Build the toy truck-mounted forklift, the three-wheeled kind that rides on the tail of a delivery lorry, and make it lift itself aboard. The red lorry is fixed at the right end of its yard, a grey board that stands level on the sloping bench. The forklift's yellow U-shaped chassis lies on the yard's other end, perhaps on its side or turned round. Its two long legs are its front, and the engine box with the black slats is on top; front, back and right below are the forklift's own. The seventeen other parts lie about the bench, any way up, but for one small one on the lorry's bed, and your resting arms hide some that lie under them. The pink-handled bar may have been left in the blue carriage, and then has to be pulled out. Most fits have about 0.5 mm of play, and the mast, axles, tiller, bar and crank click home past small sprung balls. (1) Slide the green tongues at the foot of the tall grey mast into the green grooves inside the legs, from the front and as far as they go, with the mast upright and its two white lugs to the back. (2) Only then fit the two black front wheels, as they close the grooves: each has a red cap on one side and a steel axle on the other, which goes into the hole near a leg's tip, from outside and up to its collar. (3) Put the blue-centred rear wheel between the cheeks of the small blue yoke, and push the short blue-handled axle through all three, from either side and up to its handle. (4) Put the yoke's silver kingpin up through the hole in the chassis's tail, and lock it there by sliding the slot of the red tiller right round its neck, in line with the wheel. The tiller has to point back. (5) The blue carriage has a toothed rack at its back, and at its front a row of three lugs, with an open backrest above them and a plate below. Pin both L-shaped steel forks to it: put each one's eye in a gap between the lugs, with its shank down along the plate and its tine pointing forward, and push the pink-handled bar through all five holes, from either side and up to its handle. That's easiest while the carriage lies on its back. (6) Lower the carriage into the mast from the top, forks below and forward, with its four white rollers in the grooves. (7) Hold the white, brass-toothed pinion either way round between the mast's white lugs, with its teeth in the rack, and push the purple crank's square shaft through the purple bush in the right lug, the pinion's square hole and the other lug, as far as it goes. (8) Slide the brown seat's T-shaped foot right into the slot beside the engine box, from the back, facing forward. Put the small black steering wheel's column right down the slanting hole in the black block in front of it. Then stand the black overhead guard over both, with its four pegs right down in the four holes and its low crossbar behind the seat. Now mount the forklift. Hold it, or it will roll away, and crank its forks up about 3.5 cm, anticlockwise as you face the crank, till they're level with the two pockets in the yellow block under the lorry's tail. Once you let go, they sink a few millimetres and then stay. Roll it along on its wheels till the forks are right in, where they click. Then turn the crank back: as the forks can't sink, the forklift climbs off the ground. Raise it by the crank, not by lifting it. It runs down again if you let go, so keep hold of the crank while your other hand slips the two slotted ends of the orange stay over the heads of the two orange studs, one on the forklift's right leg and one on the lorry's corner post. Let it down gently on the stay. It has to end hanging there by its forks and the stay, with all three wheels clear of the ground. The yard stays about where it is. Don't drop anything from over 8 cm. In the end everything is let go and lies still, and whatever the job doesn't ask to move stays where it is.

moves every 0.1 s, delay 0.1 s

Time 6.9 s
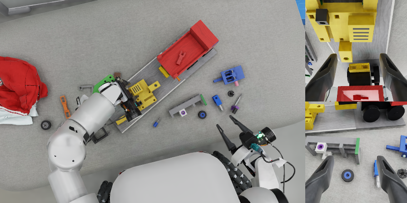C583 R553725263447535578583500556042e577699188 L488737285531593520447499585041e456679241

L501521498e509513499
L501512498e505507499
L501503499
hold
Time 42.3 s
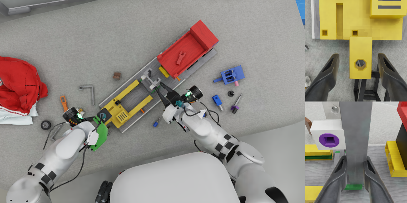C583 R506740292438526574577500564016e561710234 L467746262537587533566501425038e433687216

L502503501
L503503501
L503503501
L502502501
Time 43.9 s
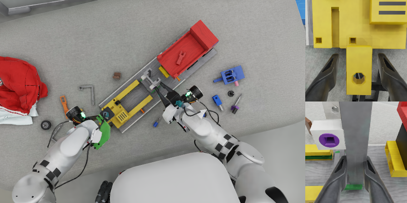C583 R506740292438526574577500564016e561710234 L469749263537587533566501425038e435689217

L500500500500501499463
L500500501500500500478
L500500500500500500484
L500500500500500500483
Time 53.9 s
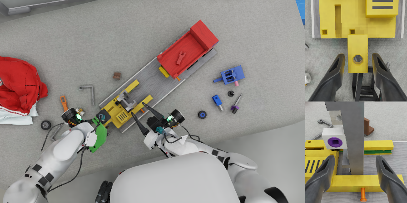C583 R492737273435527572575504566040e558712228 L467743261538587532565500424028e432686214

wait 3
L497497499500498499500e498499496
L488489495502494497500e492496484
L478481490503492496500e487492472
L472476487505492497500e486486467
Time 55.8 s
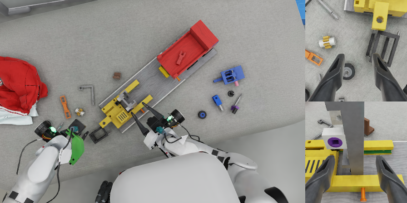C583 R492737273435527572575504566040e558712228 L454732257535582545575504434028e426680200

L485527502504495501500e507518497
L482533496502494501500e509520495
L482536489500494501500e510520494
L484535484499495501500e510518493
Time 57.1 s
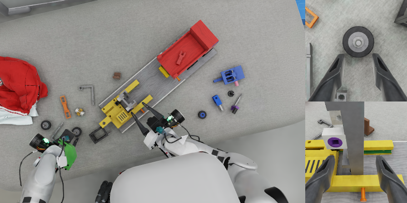C583 R492737273435527572575504566040e558712228 L442754252528581551582508443031e432692197

L501502502500507501507
L501501502500505501500
L501501502
L501502502
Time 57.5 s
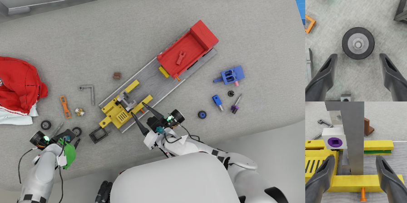C583 R492737273435527572575504566040e558712228 L442755252530582549577510437041e433693198

L501502502501501500500
L501502502
L501502502
L502502502
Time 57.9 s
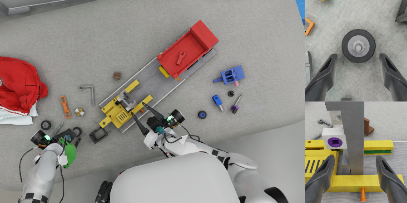C583 R492737273435527572575504566040e558712228 L442756253530581549576510436041e433694199

L502502502500501500500
L501502502
L501502502
L501502502500501500500
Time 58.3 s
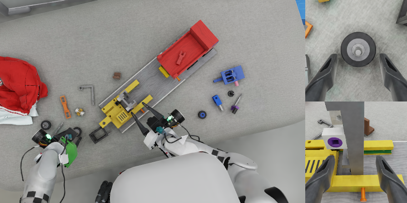C583 R492737273435527572575504566040e558712228 L443757253530582549576510436041e434694200

L502502502
L502502503
L501501502
L501501501
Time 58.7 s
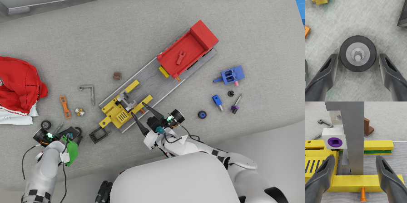C583 R492737273435527572575504566040e558712228 L443758254531582549576510435041e435695201

L501502501
L501502502e500498506
L501501502e499498506
L499501502
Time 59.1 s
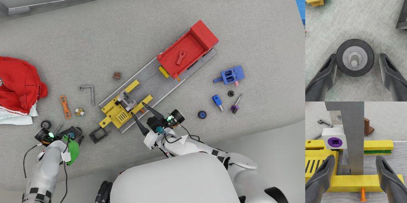C583 R492737273435527572575504566040e558712228 L444759254531581549576510435041e435695202

L500502502
L501501502
hold
hold
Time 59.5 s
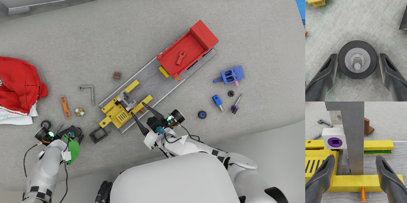C583 R492737273435527572575504566040e558712228 L444759255531582549576510435041e435696203

hold
hold
L500500500500501500460
L500500500500501500460
L500500500500500500472
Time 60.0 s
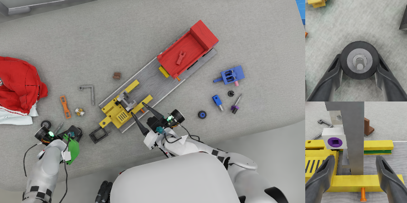C583 R492737273435527572575504566040e558712228 L444759255531582549575510435030e435695203

L500500500500500500472
L500500500500500500472
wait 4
L500494500
L500488500
L498481499
L498476499
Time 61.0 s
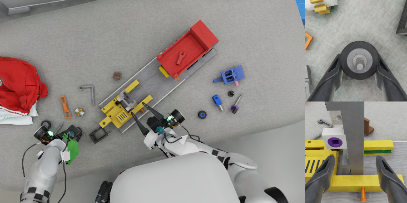C583 R492737273435527572575504566040e558712228 L444756255532581549575510435029e433693202

L498477499
L499481499
L499491499
L498498499
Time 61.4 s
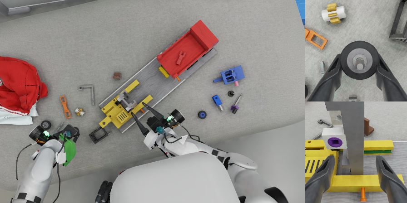C583 R492737273435527572575504566040e558712228 L444747255532581549575510435029e430688199

hold
hold
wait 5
L501499502500499499490e500501501
L503497509500497498490e502502505
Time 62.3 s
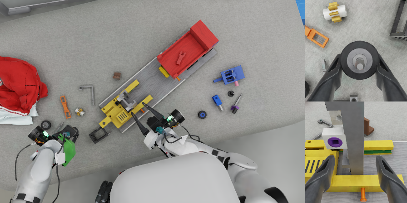C583 R492737273435527572575504566040e558712228 L444747255531581549575510435029e430688199

L507494519500493496490e503505510
L511489529501490494490e505506515
L516485535500490492490e507506520
L522481537498490489490e508505524
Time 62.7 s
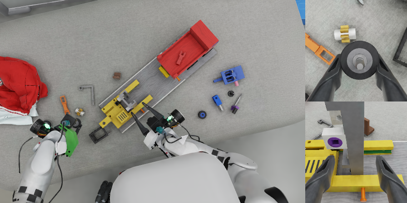C583 R492737273435527572575504566040e558712228 L447744263531580552583504444029e431690204

L529476538496490486490e510503527
L535471537494492485490e512501530
L541466533492496484490e513498532
L546462527490500483490e514495533
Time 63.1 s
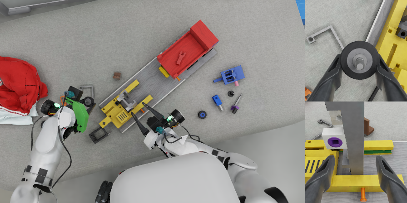C583 R492737273435527572575504566040e558712228 L460734278541577549588481457029e436691215

L549458521489504483490e515491532
L551456513488507484490e516489531
L549455505488510485490e516487528
L545457499489512487490e515486524
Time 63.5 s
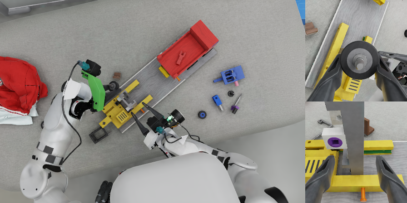C583 R492737273435527572575504566040e558712228 L480716285562571532577451459029e442687228

L539461495490513490490e514486520
L531467492492512493490e512487516
L522475492494509496490e509490511
L513485495497506498490e506494507
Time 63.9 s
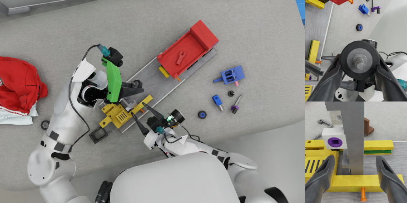C583 R492737273435527572575504566040e558712228 L496701282576565508561434455029e447682235

L506494498e503497503
L502498500
hold
hold
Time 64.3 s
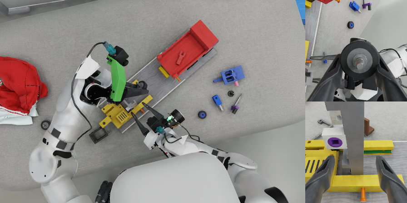C583 R492737273435527572575504566040e558712228 L497699281577564506559433455029e448681236

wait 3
L500513502e503505499
L500542504e509517497
L500565500e513526494
L501555494e511521494
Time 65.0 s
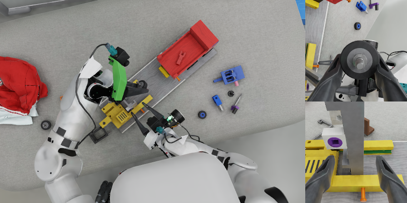C583 R492737273435527572575504566040e558712228 L497710283577564507559434453029e451684236

L501525495e504510496
L500505498
hold
hold
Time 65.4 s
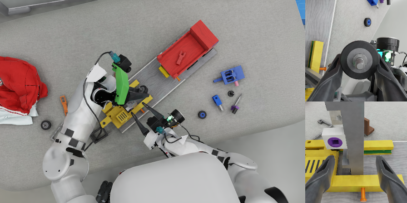C583 R492737273435527572575504566040e558712228 L497720281577564506559434454029e453689235

hold
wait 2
R503499502500499501500e503499501
R511495507499496502500e514497505
R521488512497492504500e527493511
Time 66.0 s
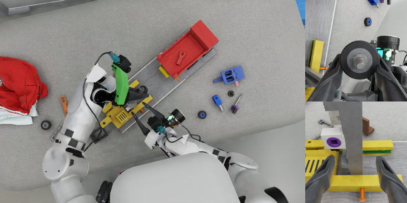C583 R493736273434526570574505568040e561711229 L497720281577564506559434454029e453689235

R527479514497489506500e536488514
R530470512499486506500e540482515
R528464506500483506500e540478513
R524463500501483505500e535476511
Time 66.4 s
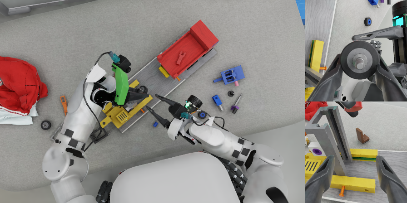C583 R504726277419522555558515580040e574706234 L497720281577564506559434454029e453689235

R518468496501486503500e527479508
R510479496501491501500e516486504
R504492499501497500500e506495502
R501498500
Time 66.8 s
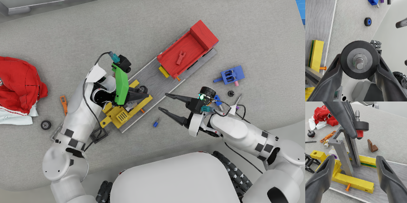C583 R510716276410519540543516589040e584699236 L497720281577564506559434454029e453689235

hold
hold
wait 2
R491502505e491505504
R474506513e474511511
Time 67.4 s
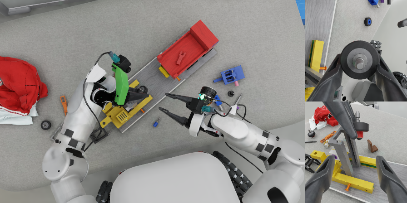C583 R510716276410519540543516589040e583699237 L497720281577564506559434454029e453689235

R469505513e470512513
R482501506e484505507
R495500501
hold
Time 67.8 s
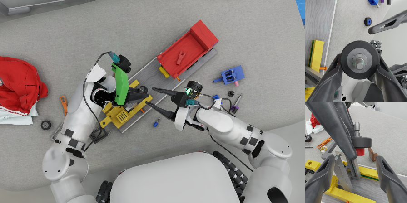C583 R501717280410519540543516589040e575702240 L497720281577564506559434454029e453689235

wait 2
R499500501
R498501502
R498501502
R498501501
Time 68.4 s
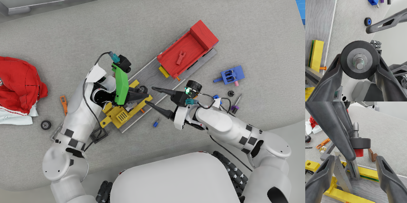C583 R501718281411519541543516589040e575702241 L497720281577564506559434454029e453689235

R498501501
R498501501
R498501501
R497501501
